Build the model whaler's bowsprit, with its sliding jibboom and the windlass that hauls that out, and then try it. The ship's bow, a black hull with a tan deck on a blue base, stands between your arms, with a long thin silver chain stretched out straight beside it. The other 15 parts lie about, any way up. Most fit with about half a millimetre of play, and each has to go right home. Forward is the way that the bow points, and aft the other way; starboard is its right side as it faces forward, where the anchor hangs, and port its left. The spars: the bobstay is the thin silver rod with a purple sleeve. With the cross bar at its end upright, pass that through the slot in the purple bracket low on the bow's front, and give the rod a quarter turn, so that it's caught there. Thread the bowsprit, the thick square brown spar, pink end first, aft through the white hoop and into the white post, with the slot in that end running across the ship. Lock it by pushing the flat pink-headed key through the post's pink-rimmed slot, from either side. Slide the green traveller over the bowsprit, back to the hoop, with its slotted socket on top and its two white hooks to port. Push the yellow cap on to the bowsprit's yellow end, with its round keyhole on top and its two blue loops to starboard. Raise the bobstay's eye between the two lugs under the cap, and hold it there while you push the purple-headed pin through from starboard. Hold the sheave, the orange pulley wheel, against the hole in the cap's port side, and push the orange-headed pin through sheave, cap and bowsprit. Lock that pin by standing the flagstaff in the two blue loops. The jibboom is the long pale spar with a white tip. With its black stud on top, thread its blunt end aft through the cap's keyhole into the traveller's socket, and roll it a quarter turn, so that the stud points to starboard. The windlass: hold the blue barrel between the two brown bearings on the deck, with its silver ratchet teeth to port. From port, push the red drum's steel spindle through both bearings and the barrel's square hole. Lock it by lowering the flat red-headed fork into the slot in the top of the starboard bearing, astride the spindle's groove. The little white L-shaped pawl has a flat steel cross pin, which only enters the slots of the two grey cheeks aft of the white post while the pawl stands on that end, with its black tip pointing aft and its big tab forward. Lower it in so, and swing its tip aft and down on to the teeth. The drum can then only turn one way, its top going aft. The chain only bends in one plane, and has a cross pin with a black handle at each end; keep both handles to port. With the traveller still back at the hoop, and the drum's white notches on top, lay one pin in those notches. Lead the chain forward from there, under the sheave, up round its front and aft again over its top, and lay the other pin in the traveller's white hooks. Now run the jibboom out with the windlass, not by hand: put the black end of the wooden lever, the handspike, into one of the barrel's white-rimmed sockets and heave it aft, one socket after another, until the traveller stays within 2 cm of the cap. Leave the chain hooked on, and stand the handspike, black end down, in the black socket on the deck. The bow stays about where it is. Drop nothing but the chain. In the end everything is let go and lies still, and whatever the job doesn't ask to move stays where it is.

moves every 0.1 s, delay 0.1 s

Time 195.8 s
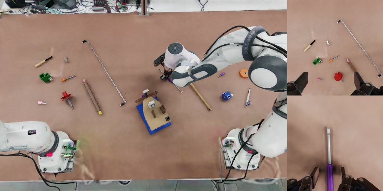C570 R540761374503600504574495567043e605614319 L379636396497600503600503493085e377592279

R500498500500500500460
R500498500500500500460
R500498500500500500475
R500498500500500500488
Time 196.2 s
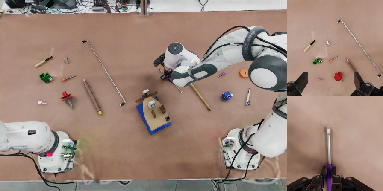C570 R540761374503600504574495567013e605614319 L379636396497600503600503493085e377592279

R500498500500500500488
R500498500500500500488
hold
hold
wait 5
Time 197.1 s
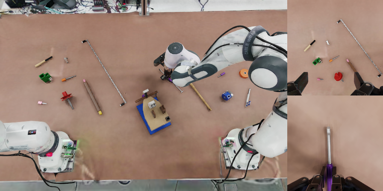C570 R540760374503600505574495567013e605613319 L379636396497600503600503493085e377592279

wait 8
R501484499499500501490
R501467499
R499445499496499509490
R498429498492499516490
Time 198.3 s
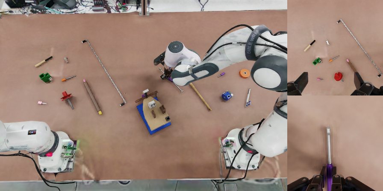C570 R539755374501600503575497566013e609610317 L379636396497600503600503493085e377592279

R499420498491498521490
R502418499491498522490
R499420499491498522490
R493423498491497523490
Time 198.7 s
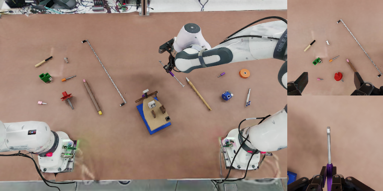C570 R538733374482598493573519566013e619602310 L379636396497600503600503493085e377592279

R481426499491497524490
R471427501491498524490
R455433505490498525490
R442436509490498526490
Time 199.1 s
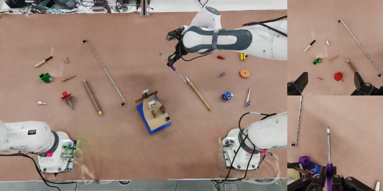C570 R535712372462591482566541563013e625596300 L379636396497600503600503493085e377592279

R437452512491498525490
R437467515492498523490
R437480516492498522490
R450489517493499518490
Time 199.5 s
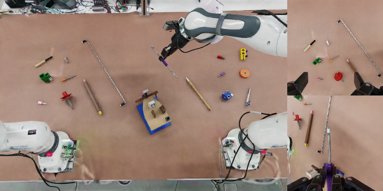C570 R521698370446580475556557560013e625597300 L379636396497600503600503493085e377592279

R449495518492499518490
R446498519492499519490
R440498519492499520490
R449499519494500517490
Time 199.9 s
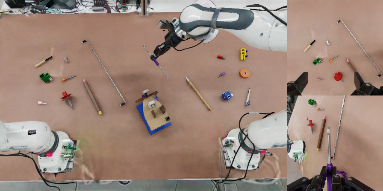C570 R510697370437570468547568556013e624600309 L379636396497600503600503493085e377592279

R448506520494500518490
R447511521494501519490
R443516521494501520490
R452515521495502516490
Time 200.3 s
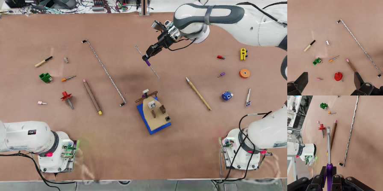C570 R499699370429559462537577552013e622607319 L379636396497600503600503493085e377592279

R457523522494502517490
R460530522494503518490
R461537521493503520490
R468531521495503516490
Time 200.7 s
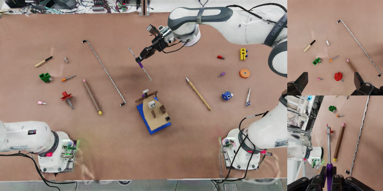C570 R490705371423548458526584547013e619616329 L379636396497600503600503493085e377592279

R472536521494504516490
R476539520494504517490
R479544519493504518490
R482536517494503515490
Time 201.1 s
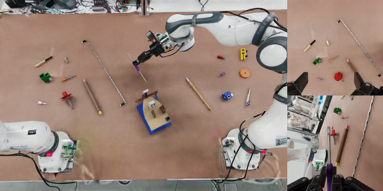C570 R485715371418536455516589542013e618627338 L379636396497600503600503493085e377592279

R484538517493503516490
R485540518493504518490
R486542517493504518490
R488538517493504516490
